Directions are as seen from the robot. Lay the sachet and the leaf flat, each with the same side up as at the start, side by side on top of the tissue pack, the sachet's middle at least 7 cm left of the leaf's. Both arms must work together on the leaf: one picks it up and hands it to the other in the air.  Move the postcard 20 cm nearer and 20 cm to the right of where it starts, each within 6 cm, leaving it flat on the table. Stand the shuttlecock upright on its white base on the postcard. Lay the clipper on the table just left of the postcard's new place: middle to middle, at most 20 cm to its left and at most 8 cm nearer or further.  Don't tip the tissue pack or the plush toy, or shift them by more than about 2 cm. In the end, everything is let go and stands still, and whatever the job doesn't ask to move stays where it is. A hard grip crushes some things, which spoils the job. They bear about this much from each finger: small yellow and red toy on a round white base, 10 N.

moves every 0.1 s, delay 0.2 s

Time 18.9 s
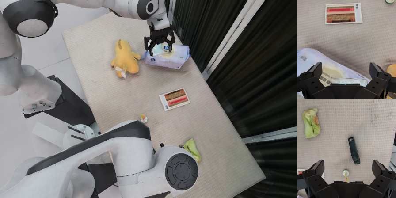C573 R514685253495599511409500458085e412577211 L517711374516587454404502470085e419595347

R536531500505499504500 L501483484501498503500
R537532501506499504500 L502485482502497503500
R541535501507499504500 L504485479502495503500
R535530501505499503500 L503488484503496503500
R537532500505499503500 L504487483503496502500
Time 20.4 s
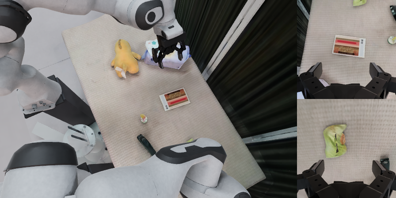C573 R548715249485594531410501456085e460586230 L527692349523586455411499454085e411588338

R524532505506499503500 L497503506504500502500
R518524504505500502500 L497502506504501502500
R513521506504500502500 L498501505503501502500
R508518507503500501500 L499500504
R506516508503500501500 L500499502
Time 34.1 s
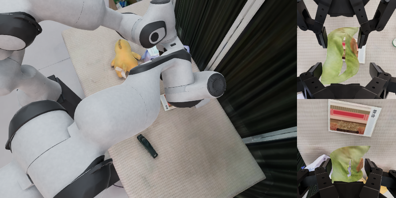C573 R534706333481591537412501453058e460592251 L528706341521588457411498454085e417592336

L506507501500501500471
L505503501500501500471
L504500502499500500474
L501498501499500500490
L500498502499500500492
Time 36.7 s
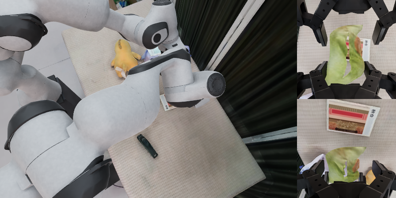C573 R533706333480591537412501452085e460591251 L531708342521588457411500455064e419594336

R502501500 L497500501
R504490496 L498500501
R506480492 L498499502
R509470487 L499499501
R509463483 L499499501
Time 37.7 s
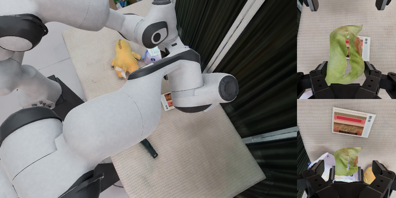C573 R538695326481591537412501452085e457588246 L530708345521588458411500455064e420594337

R512489471 L516508550500511501490
R508492480 L517509549500512501490
R504494489 L518509549501512500490
R500496497 L518509548501512500490
R498497501 L517509549501512500490
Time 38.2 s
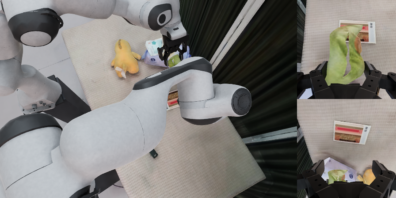C573 R543692316481591537411501453085e457587243 L532709362517588455407499463064e424599344

R498497501 L516509549500512500490
R498497501 L515509547500512500490
R499498501 L513508536500510500490
L511512529501509500490
L510515522501508500490
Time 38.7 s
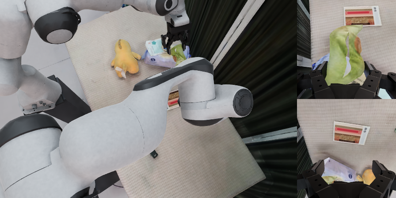C573 R543691315481591537412501452085e457587242 L536711378513588454404499472064e431608351

L508516518501507500490
L506513514500506501490
L504512511500506500490
L503511509500505500490
L503510507500505500490
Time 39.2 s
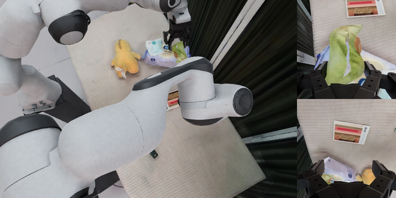C573 R543691315481591537412501452085e457586242 L538716385511588454403499475064e435616355

L502510506500504500490
L502508506500504500490
L502509506500504499490
L503509506500504499490
L503507506500504499490
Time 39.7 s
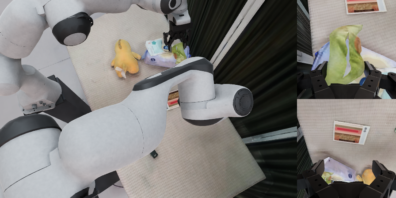C573 R543691315481591537412501452085e457586242 L538719385510588454403498476064e436618356

L504506506500504499490
L504504506500504498490
L504502506500504498490
L504502506500503498521
L504501506500503498521
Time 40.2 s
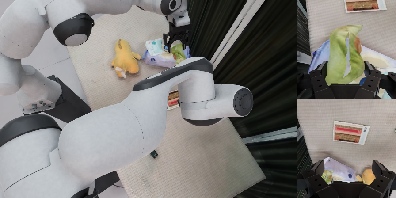C573 R543691315481591537412501452085e457586242 L538720385509588454403498477064e436619356

L504501506500503499521
L503502504500502500510
L501501501
L500501499
L499500498
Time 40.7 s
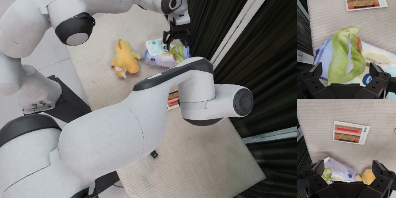C573 R543691315481591537412501452085e457586242 L539721387510588454402500479085e436620357

L499499498
L499498499
L499498499
L499499500
hold
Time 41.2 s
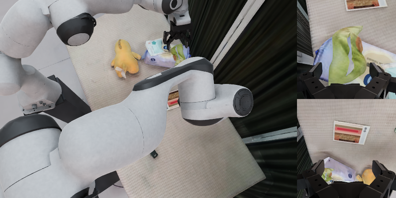C573 R543691315481591537412501452085e457586242 L539721387509588453402499480085e437621358

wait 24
R491507491498499498500 L498491503
R482514481496498497500 L497483506
R475520473494497496500 L497476509
R469521468494497495500 L494472510
R465518466494497494500 L491470511501499500500
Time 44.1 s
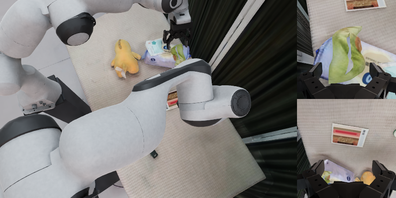C573 R542694313481592534413500451085e456586242 L538719387509588454402499479085e436620358

R464515466494497494500 L489472511
R463514466494496494500 L480473510504497501500
R463515466494496494500 L472473509506495501500
R464515467494496494500 L466474507507493502500
R464517467494496494500 L463474504508492502500
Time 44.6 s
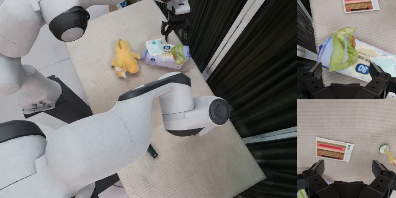C573 R532703301484595525415500447085e451583238 L535708392508590456402498478085e432614357

R464517467494496494500 L460474503509492502500
R465517468494496494500 L461476502509493501500
R465517468494497494500 L460476502509493501500
R465516467494497494500 L460476503509493501500
R466516468495498494500 L461477503509493501500
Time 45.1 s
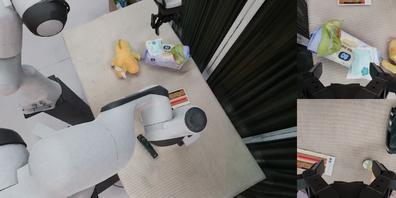C573 R522712289488598516419500442085e445580235 L522698396508594467405497469085e423600351

R465516468495498494500 L462476504510492501500
R466516469494498494500 L463476503510492501500
R467514471495499494500 L466476503509493501500
R475509479496500495500 L476482501506495499500
R478506482497500496500 L487489499504497498500
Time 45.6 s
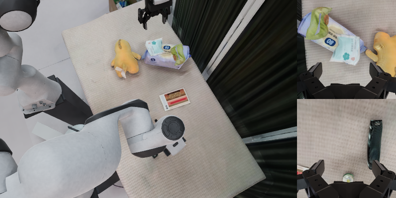C573 R511721277494600507422499437085e441578232 L507689398506598479408497460085e410589346

R482504485498501496500 L496496500502499498500
R484503486498501496500
R486503487499501496500 L504502501
R487502488499501497500 L506501502
R490501489499502497500 L506501502
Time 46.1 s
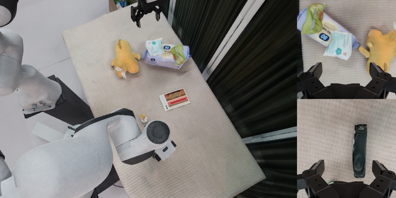C573 R504725270497600502424499435085e439578230 L501685398506598482410498457085e402584345

R491500490499502497500 L505500502
R492499490499502497500 L504501502
R492499490500502498500 L502501502
R493499491500502498500 L501501502
R495497493500502498500
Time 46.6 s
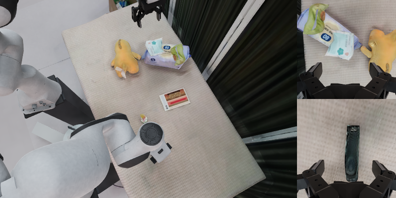C573 R501728267499600500425499433085e438578230 L502685398507598483409500457085e402584344

R497496495500502498500
R498495497501503498500
R498495497501503498500
R498495497501503498500
R498495497501503498500
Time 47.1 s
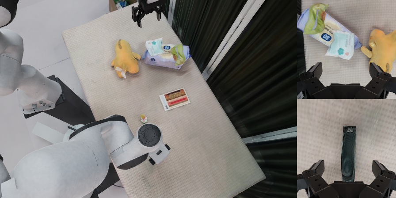C573 R500728266499600499426498433085e438578229 L502685398507598483410500457085e402584344

R498496498
R499498499
hold
hold
R501502500
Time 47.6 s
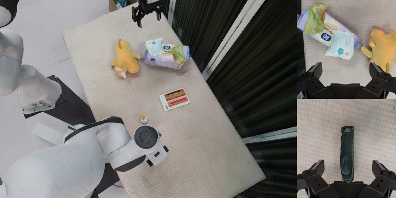C573 R499727265501600500424501435085e436577228 L502685398507598483410499457085e403584344

R502502500
R502502500
R502502500
R501502500
R501502500
R501502500
R501502500
R501502500
R501502500
R501502501
R501501501
hold
R502500501
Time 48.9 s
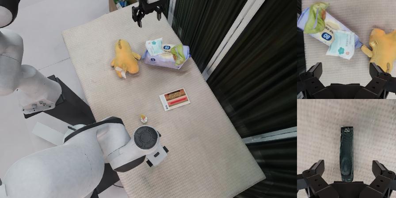C573 R499727265501600500424501435085e436577227 L502686399507598484410500457085e403584344

R502500501
R502499501
hold
hold
hold
hold
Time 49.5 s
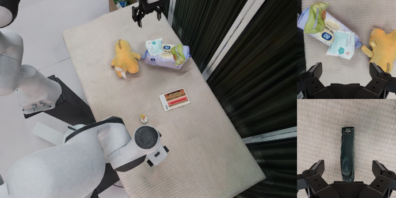C573 R500727265501600500424501435085e436577228 L502686399507598484410500457085e403584344

hold
R500509500499499501475
R501516500499499501475
R501518501500499500475
R502520501500499500490
R502519502
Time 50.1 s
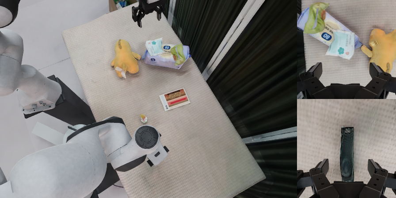C573 R500729265500600500424500435065e438578229 L502686399507598484410499457085e403584344

R503516502
R503513503
R503511503
R502510503
R501509503
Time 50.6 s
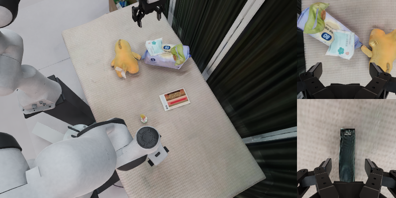C573 R500735265500600499424499435060e444580234 L502685399507598484410499457085e403584344

R500507503
R500505504
R500502504
R500500504
R500499504
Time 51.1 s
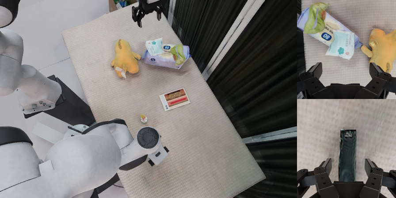C573 R501738265500600498425499434060e447581236 L502686399507598484410499457085e403584344

R500499504
R500499504
R499500503501501500463
R499500502501501500463
R499500501500501500463
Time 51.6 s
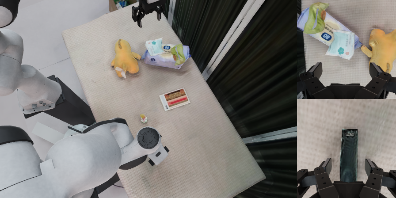C573 R501738265500600499424500434060e447581236 L502686399507598484410499457085e403584344

R500500500500500500478
R500500499500500500493
R500500499500500500493
R500500499500500500493
hold
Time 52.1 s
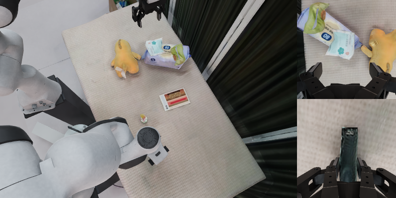C573 R501738266500600500424500435031e447581236 L502686399507598484410499457085e403584344

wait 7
R499486499500500500470
R499473500
R497460501500493500490
R496448503500485500490
R495441504500478499490
R493438504500474498490
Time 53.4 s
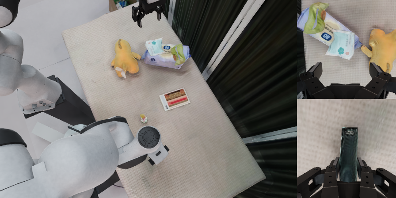C573 R500735266499600500426499433031e444580234 L502686399507598484410499457085e403584344

R491441504500473498490
R488444504499472498490
R486453504499472498490
R486460504499471498490
R487472504499471498490
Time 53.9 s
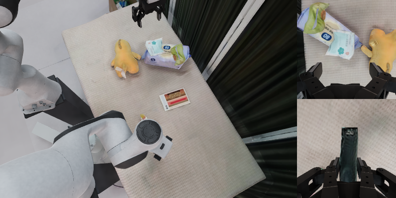C573 R500716269499600501450501413031e428576222 L502686399507598484410499457085e403584344

R488481502499471499490
R488492502498472499490
R488501501498472499490
R487512501498472499490
R488521502498471499490
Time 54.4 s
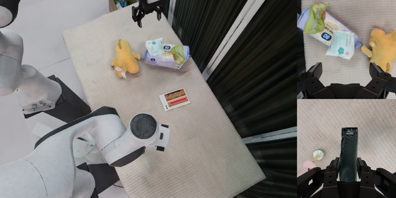C573 R497709272500600502484502401031e421576216 L502686399507598484410499457085e403584344

R489531503498471498490
R491539504498471499490
R492543505498471499490
R493543505498473499490
R495532504498480499490
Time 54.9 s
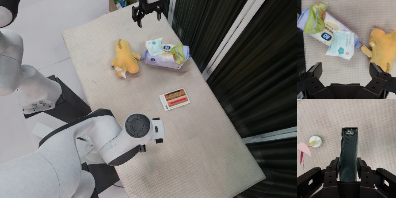C573 R493717274500600502519502402031e426576219 L502686399507598484410499457085e403584344

R496527503498486500490
R496522503499490500490
R498518504500492500490
R499512505500495500490
R499511505
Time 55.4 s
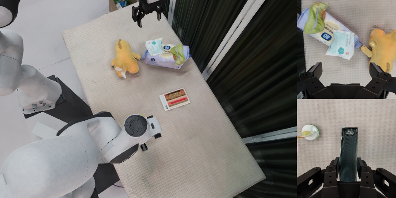C573 R491729274500600501541500409031e436577230 L502686399507598484410499457085e403584344

R499510505
R500509505
R500510505
R501508505
R501508506
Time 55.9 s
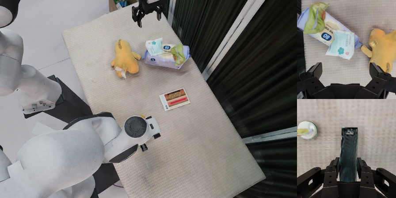C573 R491733274500600501543500410031e439579234 L502686399507598484410499457085e403584344

R501508506
R500506507
R500504507
R499502508
R499500508
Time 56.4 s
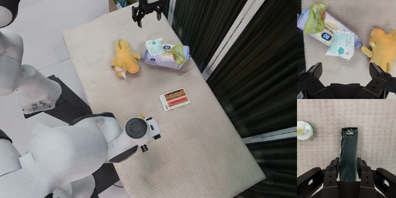C573 R491736274500600500543500410031e442580237 L502686399507598484410499457085e403584344

R499499508500500500525
R499499507500500500525
R499499506500500500525
R499500504500501500518
R499501501500501500506
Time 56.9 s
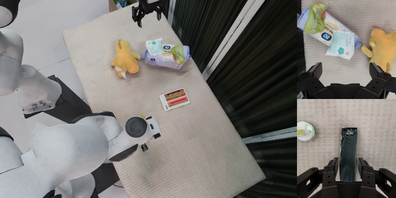C573 R491737275500600501544500410043e442580238 L502686399507598484410499457085e403584344

hold
R500501498
R500501498
R501501498
hold
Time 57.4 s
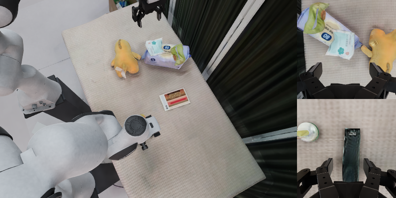C573 R491737276500600501544501410055e442580238 L502686399507598484410499457085e403584344

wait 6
R500485500
R500470500
R500455500
R499443501
R500426502501503500475
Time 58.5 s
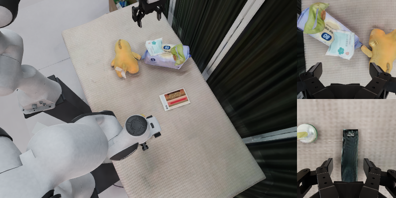C573 R492735276500600500543500410055e440579236 L502686399507598484410499457085e403584344

R502416502502506501475
R505409502502509501475
R507406501501510501490
R512409503501512501500
R516414506500513501500
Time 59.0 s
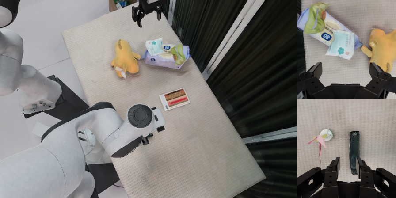C573 R493711280497600502537503407030e426576219 L502685399507598484410499457085e403584344

R519432511500517502500
R520449515501520503500
R519468515501523505500
R517480513501525507500
R518489512501527508500
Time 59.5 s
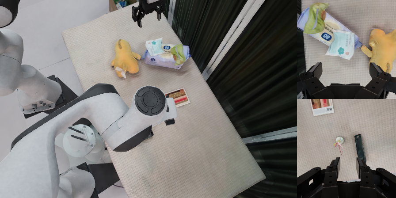C573 R499683287496600507518508402030e418577209 L502685399507598484410499457085e403584344

R519493512501527508500
R521494514501527508500
R521494515501527508500
R522495517501527508500
R523496519501527508500
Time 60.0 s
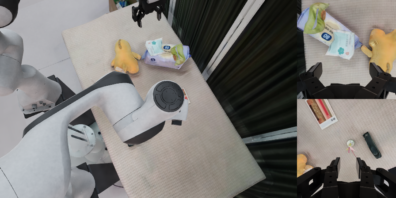C573 R505679294491599514484513402030e422576214 L502685399507598484410499457085e403584344

R524497520502527508500
R525498521502528508500
R526498521502528507500
R526498521502528507500
R526498521503527506500
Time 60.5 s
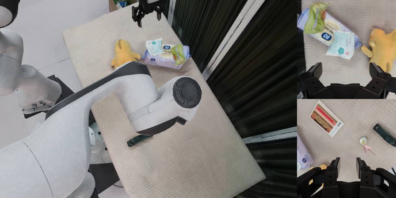C573 R512679302488597522450513414030e429576222 L502685399507598484410499457085e403584344

R525499520503527506500
R524500519503527506500
R523502517503527507500
R522504516504527507500
R522506515504528507500
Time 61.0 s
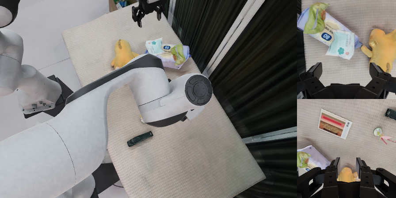C573 R520680311489595530423511437030e435577229 L502685399507598484410499457085e403584344

R522511516504527506500
R523515518503526506500
R521525517503520505500
R521533516502515504500
R520539515501511503500
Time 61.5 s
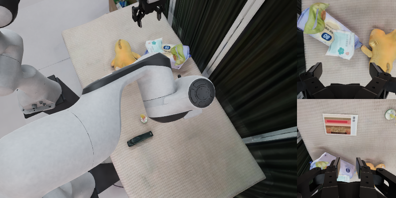C573 R526685319493593537406506467030e440579235 L502685398507598483410499457085e403584344

R517531511501508502500
R515532510501507502500
R513532508502507502500
R512536507502507502500
R511529505502506501500
